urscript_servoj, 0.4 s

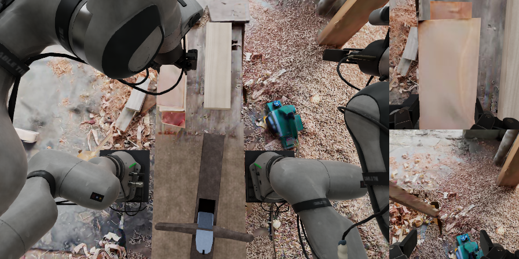R joints -2 -65 -9 -162 -6 127 -5, 350 -401 658, 50 -1 -87, -2 -100 0, 89. L joints -23 -28 -14 -132 -9 104 -31, 305 68 640, -3 -3 -100, -5 -100 3, 72. Camera 88 9 1175, 9 -1 -100, 0 -100 1
servoj([-0.0368, -1.1339, -0.1605, -2.8337, -0.1065, 2.2217, -0.0887]) # right
rq_move(0) # right
servoj([-0.4082, -0.4895, -0.2444, -2.2996, -0.1626, 1.8134, -0.5422]) # left
rq_move(49) # left

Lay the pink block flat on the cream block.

servoj([-0.4078, -0.4953, -0.2437, -2.3048, -0.1637, 1.8166, -0.5428]) # left
rq_move(148) # left
